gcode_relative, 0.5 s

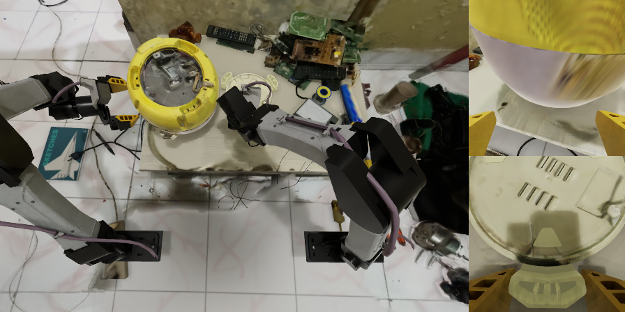R 393 -43 20, 54 -3 -84, -8 -100 -2, 59. L 414 310 88, 32 -89 -32, -95 -29 -12, 93. Camera 91 -4 644, 27 0 -96, 0 -100 0

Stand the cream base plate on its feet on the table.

T1 G91 G1 X0.3 Y0.2 Z0.3 A-0.2 B0.0 C-0.2 S19.2
T2 G91 G1 X-0.7 Y-0.6 Z-0.9 A-0.1 B-0.1 C-0.3 S94.0
